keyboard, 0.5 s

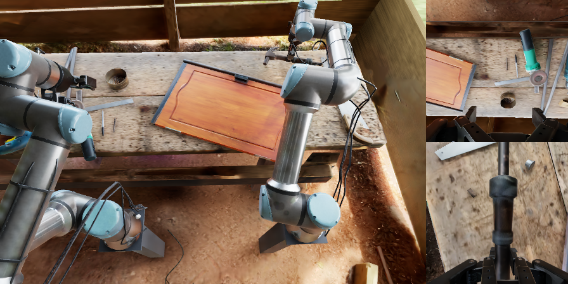R 415 991 1042, 0 100 0, -24 0 -97, 25. L -420 655 549, -2 87 49, -100 0 -3, 88. Camera 1074, 1 88 47, 100 -1 0

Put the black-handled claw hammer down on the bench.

R> x25
